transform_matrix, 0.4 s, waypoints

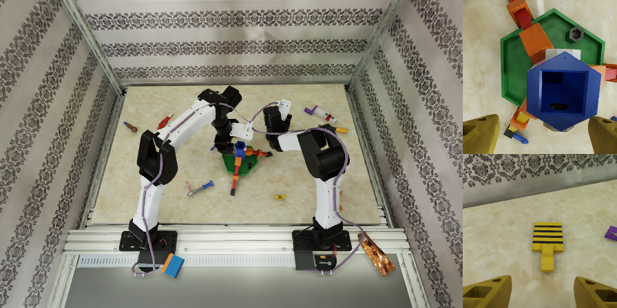R 512 -199 85, 87 -27 -41, -32 -95 -5, 47. L 334 8 140, -5 -26 -96, -98 19 0, 67. Camera -173 -11 966, 49 2 -87, 0 -100 -2
right matrix: 0.372 -0.319 0.872 0.512 -0.172 -0.946 -0.273 -0.199 0.912 -0.049 -0.407 0.085; gripper: 0.047
left matrix: -0.186 -0.981 -0.054 0.334 -0.945 0.194 -0.263 0.008 0.268 0.002 -0.963 0.140; gripper: 0.067

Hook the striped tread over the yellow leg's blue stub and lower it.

right matrix: 0.471 -0.339 0.814 0.510 -0.182 -0.941 -0.286 -0.201 0.863 -0.013 -0.505 0.053
left matrix: -0.207 -0.977 -0.056 0.329 -0.938 0.215 -0.271 0.013 0.276 -0.003 -0.961 0.150; gripper: 0.068
